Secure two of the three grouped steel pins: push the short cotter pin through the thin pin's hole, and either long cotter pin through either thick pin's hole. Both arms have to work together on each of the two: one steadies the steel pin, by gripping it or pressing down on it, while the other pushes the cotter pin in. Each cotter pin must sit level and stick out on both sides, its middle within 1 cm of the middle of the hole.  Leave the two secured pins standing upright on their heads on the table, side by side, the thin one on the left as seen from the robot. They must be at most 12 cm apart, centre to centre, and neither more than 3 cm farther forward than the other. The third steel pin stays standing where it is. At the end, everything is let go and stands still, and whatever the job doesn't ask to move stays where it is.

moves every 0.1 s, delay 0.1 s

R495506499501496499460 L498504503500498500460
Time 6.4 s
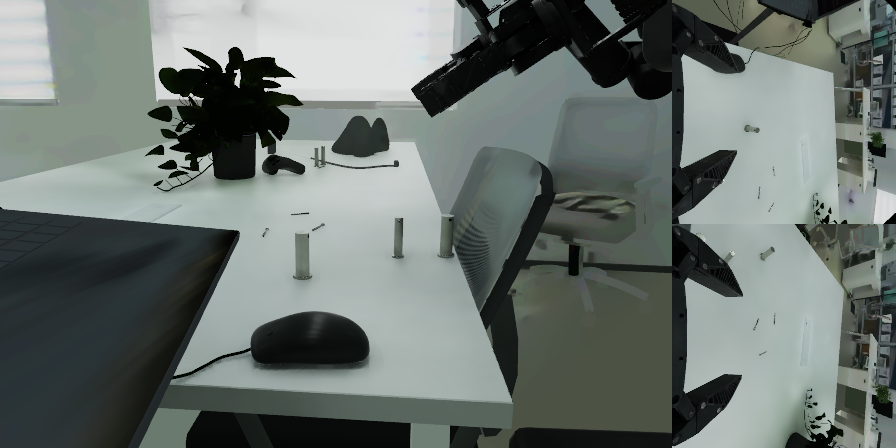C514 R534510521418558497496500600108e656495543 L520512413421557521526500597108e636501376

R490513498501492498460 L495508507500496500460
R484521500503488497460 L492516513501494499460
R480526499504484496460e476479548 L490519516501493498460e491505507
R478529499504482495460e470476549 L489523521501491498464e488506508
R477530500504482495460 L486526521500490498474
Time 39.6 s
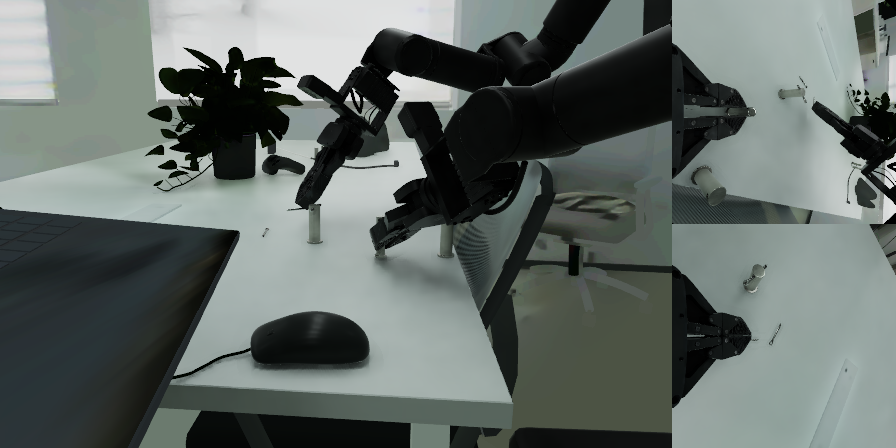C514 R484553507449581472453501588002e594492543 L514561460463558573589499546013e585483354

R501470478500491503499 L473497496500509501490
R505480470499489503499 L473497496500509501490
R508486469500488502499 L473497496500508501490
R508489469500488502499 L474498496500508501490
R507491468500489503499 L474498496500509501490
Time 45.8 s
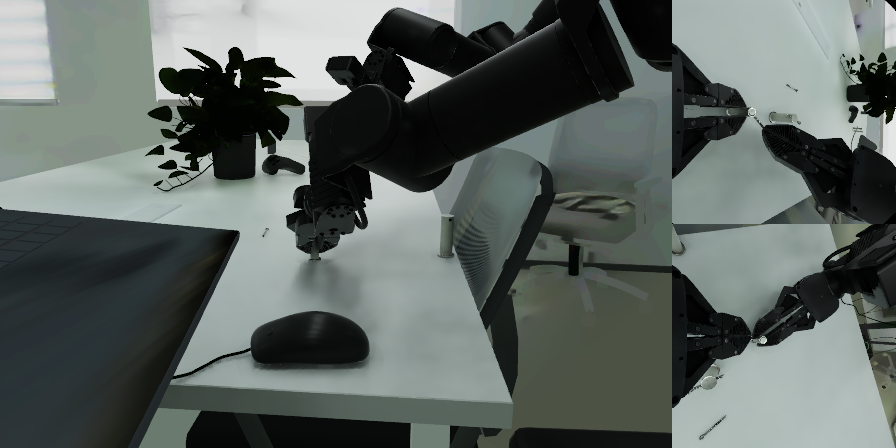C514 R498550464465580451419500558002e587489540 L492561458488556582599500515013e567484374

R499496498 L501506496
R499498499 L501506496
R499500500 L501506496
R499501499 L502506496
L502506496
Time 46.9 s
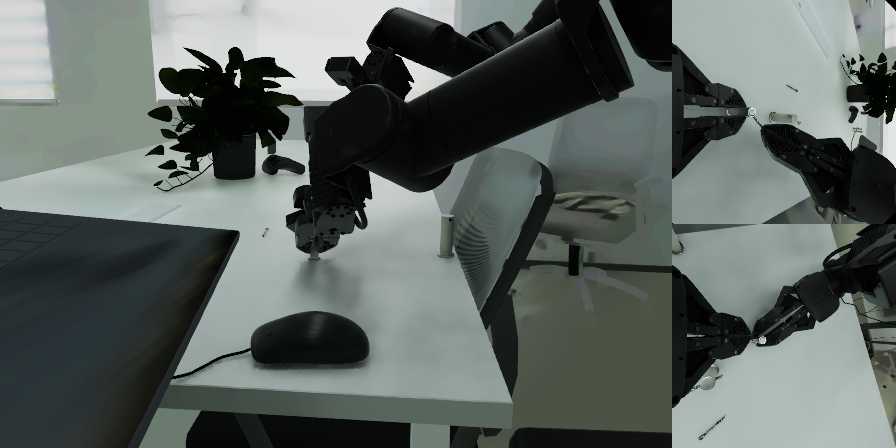C514 R497551464465580452419500558002e587489540 L491561458488556582599500515013e567484374

R499495499 L502506496
R499496500 L502506496
R499497499 L502506496
R498499499 L502506496
R499501499 L502506496
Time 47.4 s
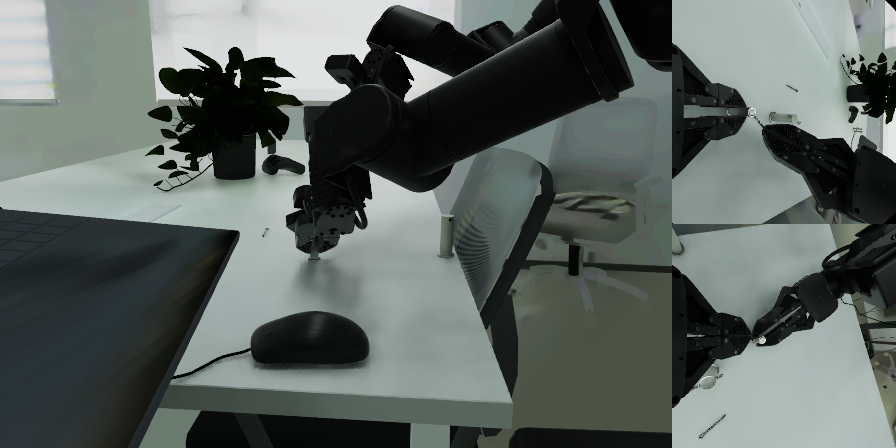C514 R497550464465580452419500558002e586489540 L491561458488556582599500515013e567484374

R500502499 L502506496
R500500497 L502506496
R500497496 L502506496
R500497496 L502506496
R500497496 L502506496
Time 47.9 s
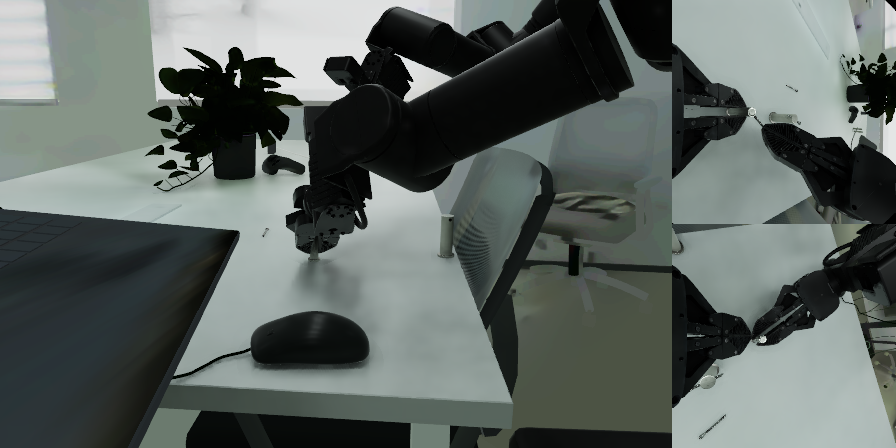C514 R497551464465580452419500559002e586489539 L491561458488556582599500515013e567484374

R500497496 L502506496
R500497496 L502506496
R500497497 L502506496
R500497497 L502506496
R500497497 L502506496
R499498497 L502506497
R500498498 L503506497
R500499498 L503506497
L503506497
L503506498
L504506498
R500501502 L504506498
R501502504 L504506498
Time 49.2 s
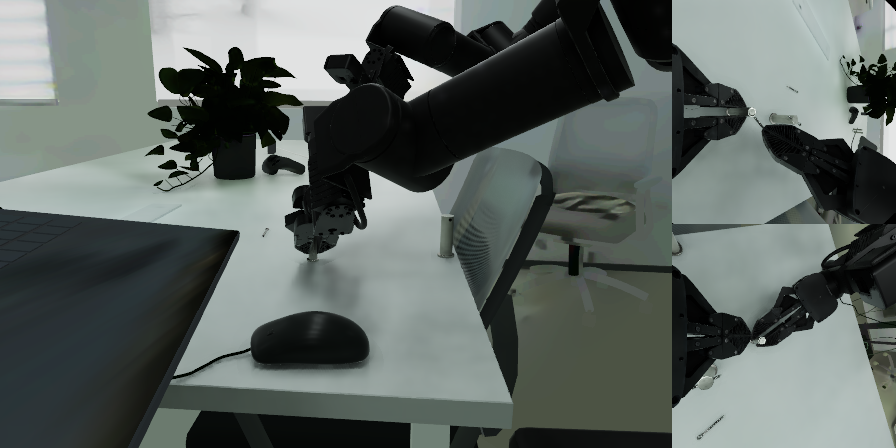C514 R497550463465580451419500558002e586489539 L491561458487556582599500516013e567483374

R500502504 L504506498
R499503504 L504506499
R500505505 L504506498
R499505505 L504506498
R499503506 L504506498
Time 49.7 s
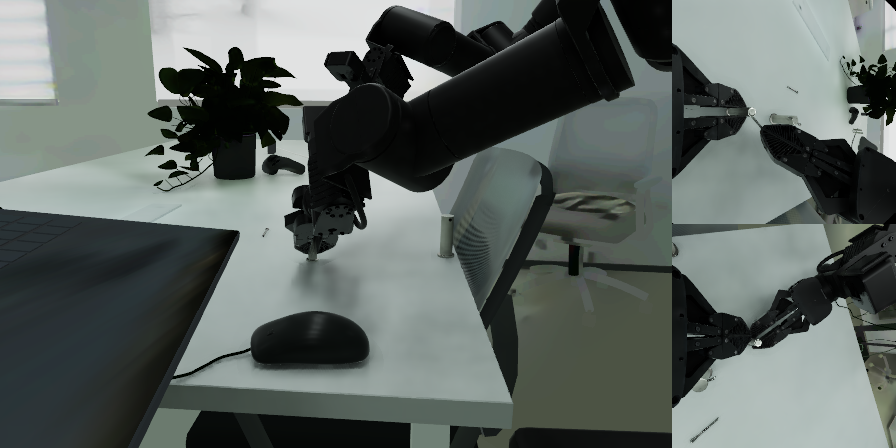C514 R497549461465579449418501558002e586489539 L491561458487556582599500516013e567483374

R500502506 L504506498
R500504508 L504506498
R501507509 L504506498
R500508508 L504506498
R501509508 L504506498
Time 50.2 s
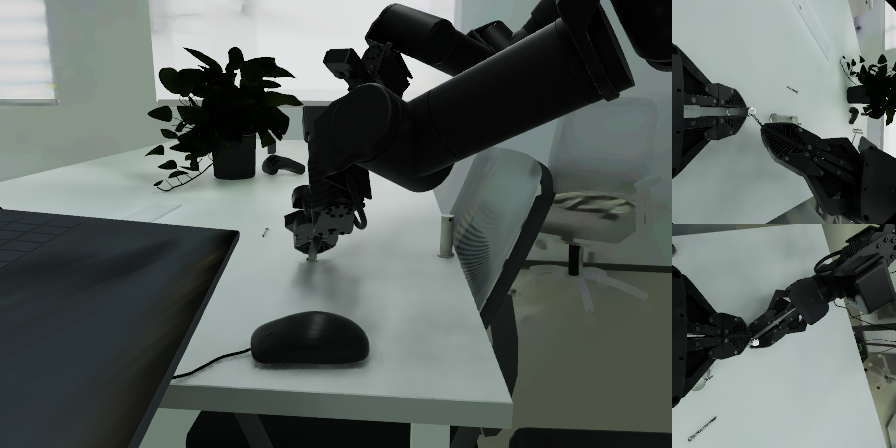C514 R496548461465579449418500558002e586489539 L491561458487556582599500516013e567483374

R502509507 L504506498
R503508506 L504506498
R502507507 L504506498
R502505507 L504506498
R502504507 L504506498
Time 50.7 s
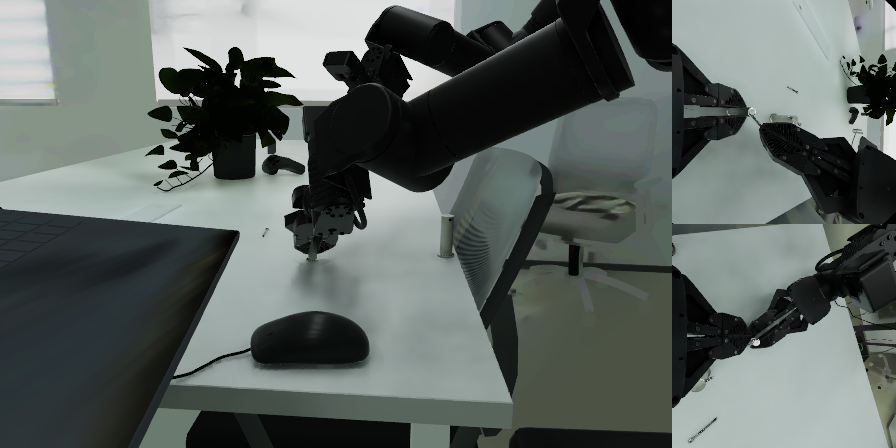C514 R496549461465579450418500558002e586489539 L491561458487556582599500516013e567483374

R502503508 L504506498
R501502508 L504506498
R500503508 L504506498
R499505510 L504506498
R498507511 L504506498
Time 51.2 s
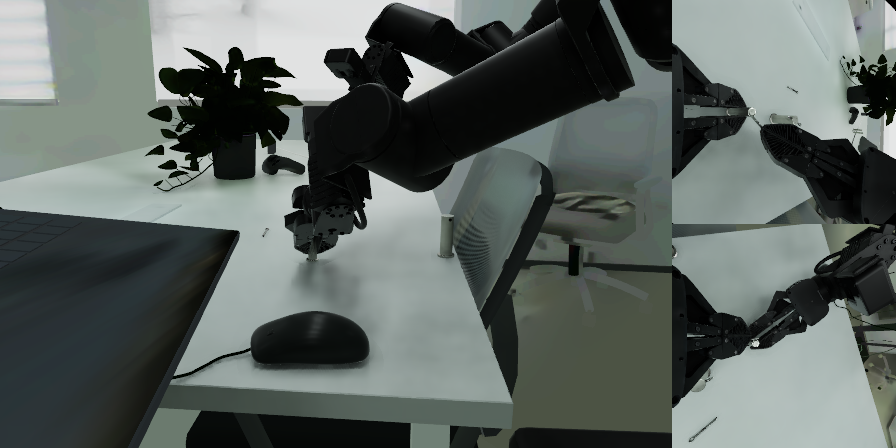C514 R496548461465579449418500557002e586489539 L491561458487556582599500516013e567483374

R499509510 L504506498
R501511509 L504506498
R501508507 L504506498
R501505506 L504506498
R501504506 L504506498
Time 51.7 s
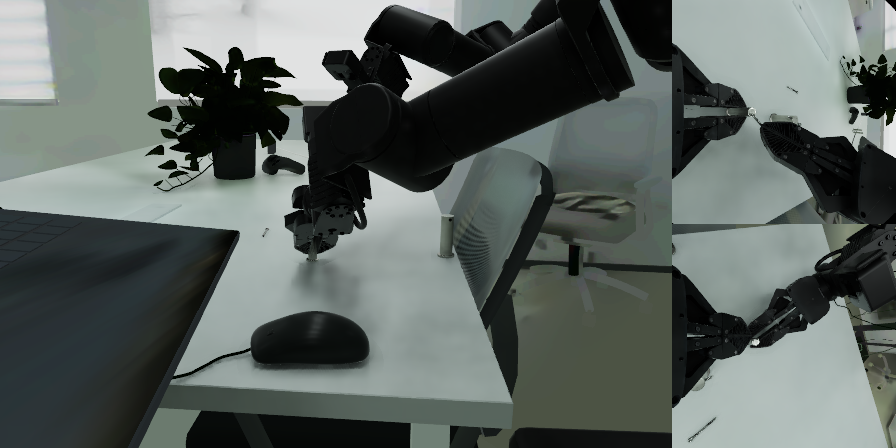C514 R496549461465579449418501558002e585489538 L491561458487556582599500516013e567483374

R501504507 L504506498
R501505507 L504506498
R501506508 L504506498
R501506508 L504506498
R501506508 L504506498
R500505507 L504506498
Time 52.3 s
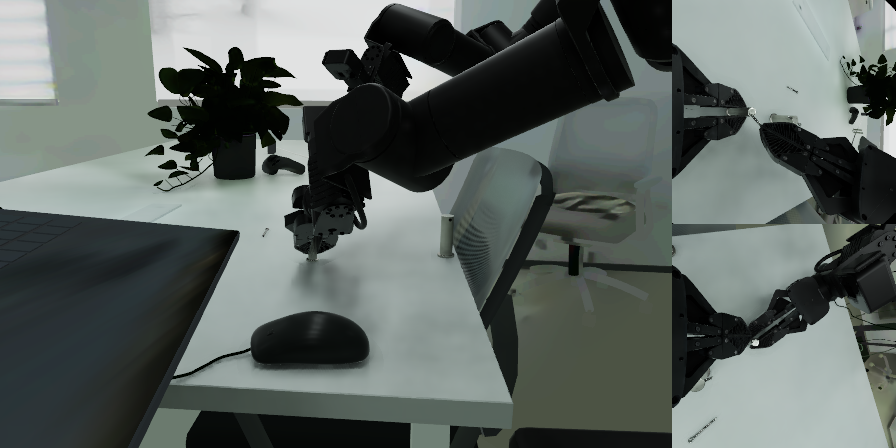C514 R496549461465579450418500558002e585489538 L491561458487556582599500516013e567483374

R500504505 L504506498
R501503503 L504506498
R501501501 L504506498
L504506498
L504506498
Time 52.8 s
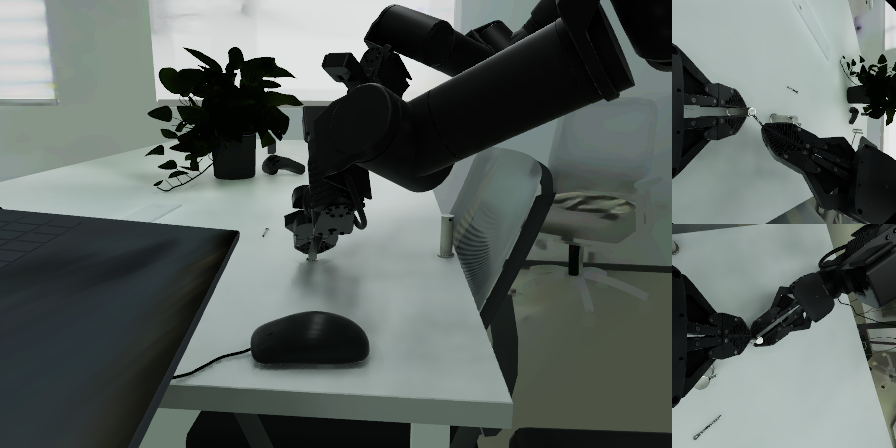C514 R496549462465580451419500558002e586489539 L491561458487556582599500516013e567483374

L504506498
R502501503 L504506498
R504501506 L504506498
R504502506 L504506498
R503502505 L504506498
R503501503 L504506498
R502500503 L504506498
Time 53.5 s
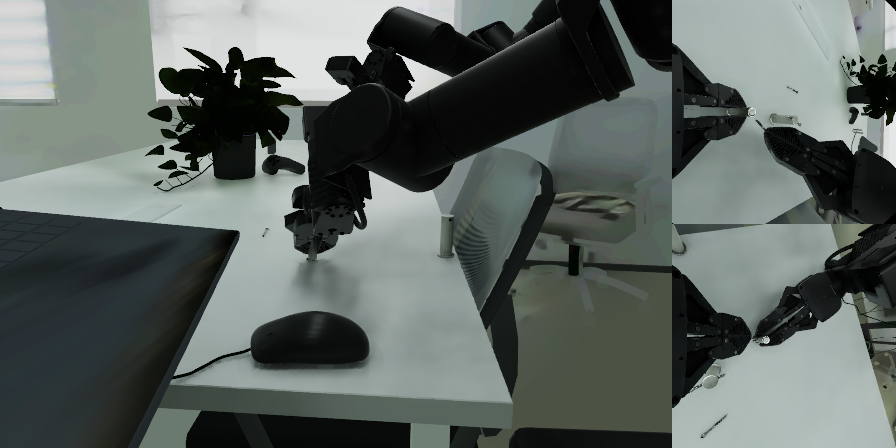C514 R498551465465580452419500558002e587489540 L491561458487556582599500516013e567483374

R500500500 L504506498
R498499497 L504506498
R497498496 L504506498
R497497495 L504506498
R497497496 L504506498
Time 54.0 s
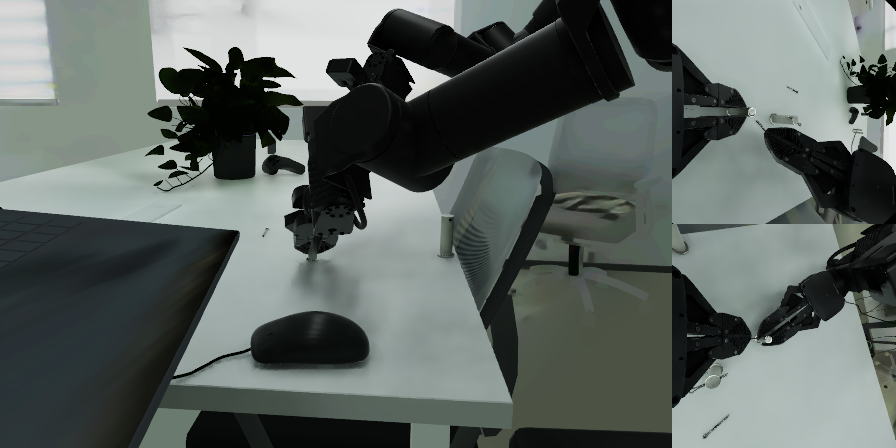C514 R498551465465580452419500559002e587489541 L491561458487556582599500516013e567483374

R498498497 L504506498
R499497498 L504506498
R499497498 L504506498
R499498498 L504506498
R499498498 L504506498
R499499499 L504506498
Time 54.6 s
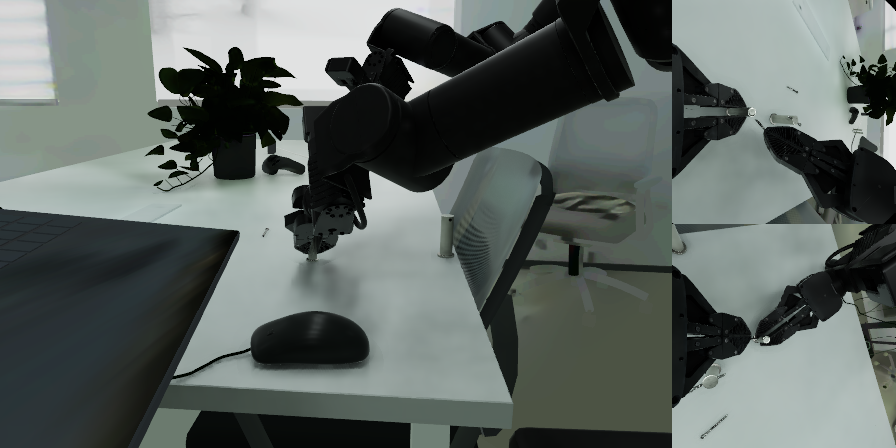C514 R497551465465580451419500558002e587489540 L491561458487556582599500516013e567483374

L504506498
L504506498
L504506498
L504506498
L504506498
L504506498
R499500498 L504506498
R497500497 L504506498
R497499496 L504506498
R498499497 L504506498
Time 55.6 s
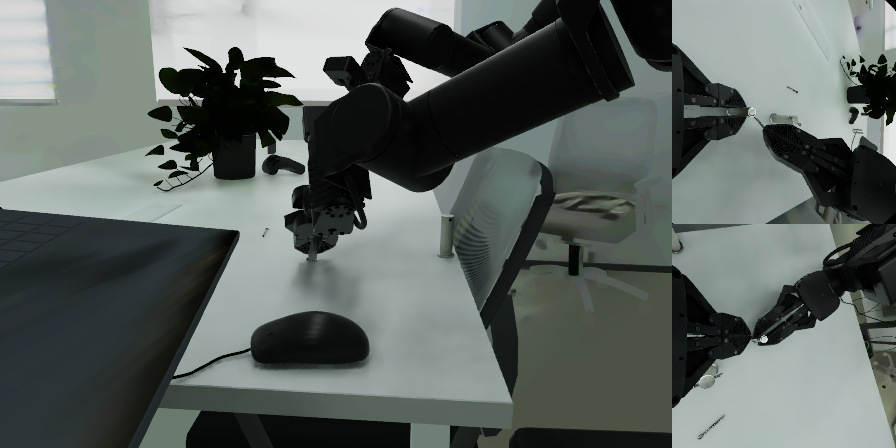C514 R496550464465580451419500558002e586489540 L491561458487556582599500516013e567483374

R499498498 L504506498
R499496497 L504506498
R499498499 L504506498
R500500500 L504506498
R499501499 L504506498
